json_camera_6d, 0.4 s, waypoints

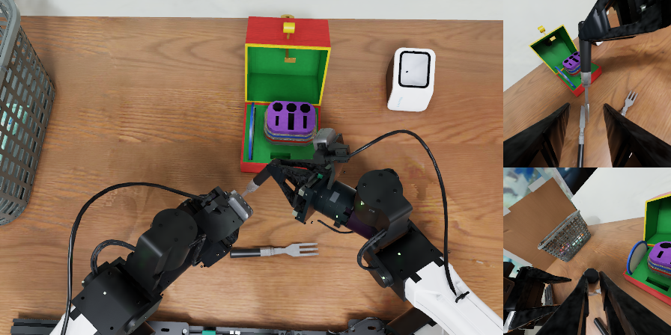R 40 2 689, -81 -45 38, 56 -41 72, 17. L -38 67 708, 54 -42 73, 65 76 -4, 45. Camera 893, -1 -35 -94
{"right": {"position": [0.040, 0.002, 0.689], "rotation": [0.167, -0.796, -0.582, 0.563, -0.408, 0.719], "gripper": 0.017}, "left": {"position": [-0.038, 0.067, 0.708], "rotation": [0.535, -0.495, -0.685, 0.651, 0.758, -0.040], "gripper": 0.045}}

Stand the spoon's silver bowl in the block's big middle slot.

{"right": {"position": [0.034, 0.000, 0.672], "rotation": [0.172, -0.766, -0.619, 0.535, -0.455, 0.712], "gripper": 0.000}, "left": {"position": [-0.042, 0.061, 0.703], "rotation": [0.510, -0.504, -0.697, 0.682, 0.731, -0.028], "gripper": 0.045}}
